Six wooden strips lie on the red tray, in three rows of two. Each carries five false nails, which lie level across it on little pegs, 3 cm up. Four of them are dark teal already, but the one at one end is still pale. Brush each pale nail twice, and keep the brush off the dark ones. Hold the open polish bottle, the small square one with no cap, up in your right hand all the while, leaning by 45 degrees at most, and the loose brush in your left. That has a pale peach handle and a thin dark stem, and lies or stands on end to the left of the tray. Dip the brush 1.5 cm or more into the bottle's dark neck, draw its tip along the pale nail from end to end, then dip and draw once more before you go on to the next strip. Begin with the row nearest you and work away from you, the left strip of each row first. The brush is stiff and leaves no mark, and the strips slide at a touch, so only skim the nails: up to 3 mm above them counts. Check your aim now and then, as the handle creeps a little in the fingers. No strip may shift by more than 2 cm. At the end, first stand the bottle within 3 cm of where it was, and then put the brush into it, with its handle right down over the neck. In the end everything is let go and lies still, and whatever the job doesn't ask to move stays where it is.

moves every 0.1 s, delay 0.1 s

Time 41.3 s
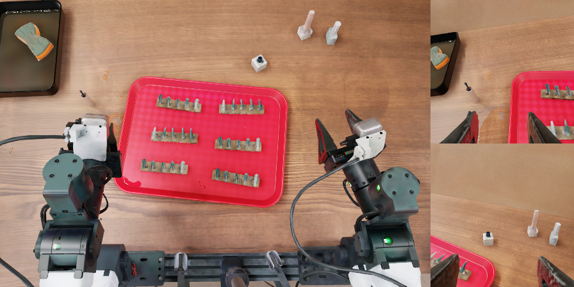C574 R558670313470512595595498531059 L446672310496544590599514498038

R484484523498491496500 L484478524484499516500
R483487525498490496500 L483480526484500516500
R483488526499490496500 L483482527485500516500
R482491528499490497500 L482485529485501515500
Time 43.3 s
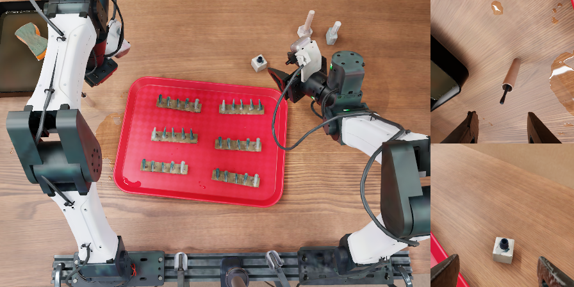C574 R539696356443539572578499563059 L429694345464593499572527436038

R487520515500493500500 L487518512489506505500
R489521513500494500500 L489520509489506504500
R491515511501494500500 L490516508492505504500
R492512510501495500500 L491512508494504503500
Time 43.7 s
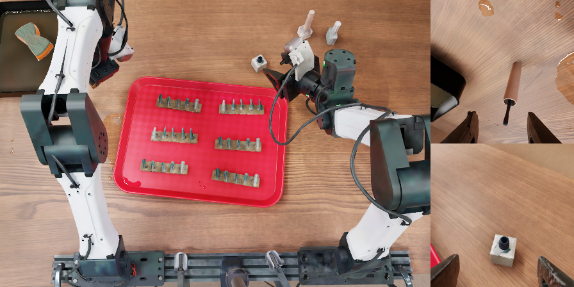C574 R537704359440541569575499566059 L428701347461591489567520428038

R492508508502496501500 L491508507495503503500
R493507508502496501500 L492508506496503503500
R494507506501496501500 L493508505497502502500
R495507506501497501500 L493508505497502502500
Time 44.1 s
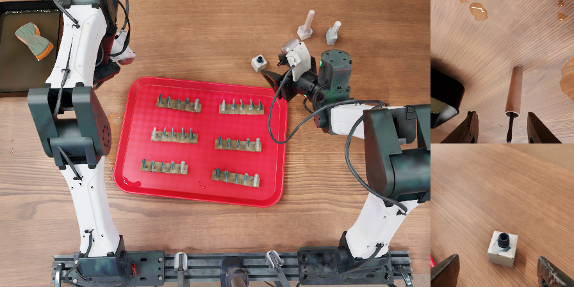C574 R536707361439541568574499567059 L427704348460590485564516425038

R495504506 L494508501497501501500
R495502506501499501500 L494508498496500500500
R495500506 L494508496496500500500
R494499507500500501500 L494510495496500499500
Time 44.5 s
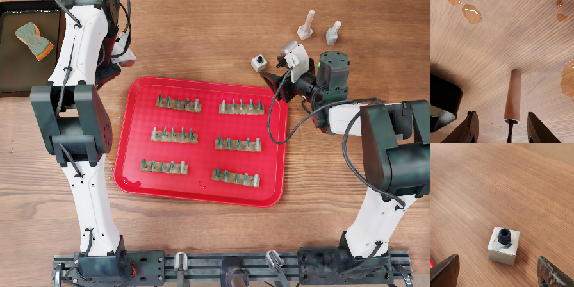C574 R536710361438541567574500568059 L427706347459590483563514423038

R494500507 L494511495496499498500
R494500506 L495511494495499498500
R495503506 L496512495496499498500
R495505506498501501500 L497513495496499499500
